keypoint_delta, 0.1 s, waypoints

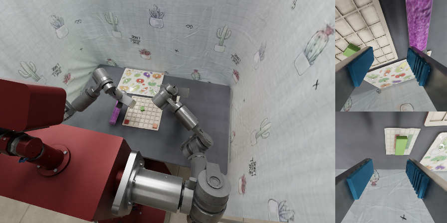R 52 793 597, 13 82 56, -97 1 22, 49. L -243 828 550, 0 92 39, -87 -19 46, 50. Camera 910, 0 86 50, 100 0 0

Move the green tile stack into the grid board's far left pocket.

R499499501506501496498502500 L516505502526503501510497491
